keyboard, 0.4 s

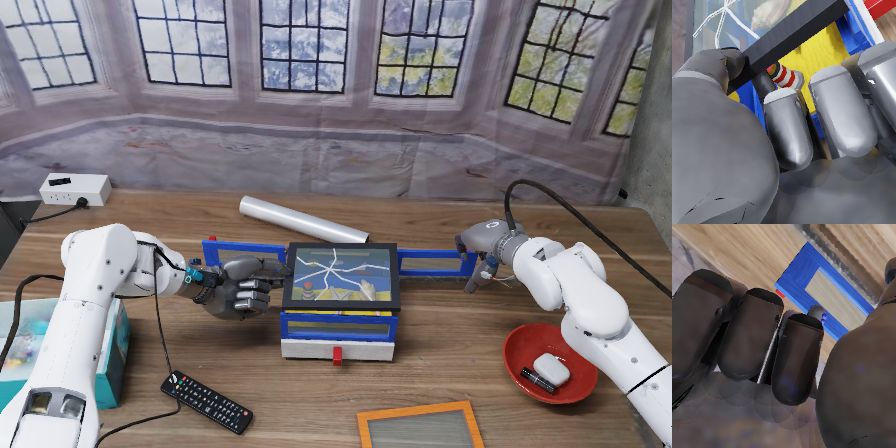R 266 767 684, 9 98 17, -2 17 -98, 54, tips -55 -129 238, -51 -196 238, -17 -140 136, 2 -141 135, 18 -144 125. L -60 766 671, 99 -3 11, 3 100 0, 9, tips -54 155 223, -55 173 223, -28 144 137, -6 148 132, 11 152 128. Camera 918, 2 69 72, 100 -3 0

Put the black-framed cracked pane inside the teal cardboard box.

R> z3 L> a45 r19 s33 i3 q1 x9
